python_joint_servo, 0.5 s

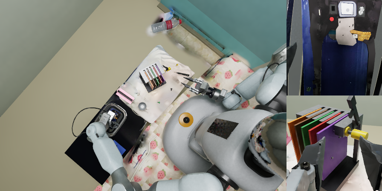R joints -70 28 -46 118 10 32 65, 283 -165 222, 96 22 -16, 22 -98 -1, 34. L joints 12 -44 39 -61 -3 15 59, 501 310 28, 4 -23 -97, -99 -17 0, 89. Camera 347 147 1286, 7 -8 -99, -78 -63 0
right.servo_j([-1.219, 0.483, -0.799, 2.054, 0.182, 0.558, 1.130])
right.gripper.move(0.034)
left.servo_j([0.207, -0.771, 0.681, -1.067, -0.058, 0.266, 1.031])
left.gripper.move(0.089)

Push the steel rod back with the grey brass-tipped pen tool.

right.gripper.move(0.035)
left.servo_j([0.181, -0.719, 0.671, -1.150, -0.068, 0.315, 1.073])
left.gripper.move(0.092)
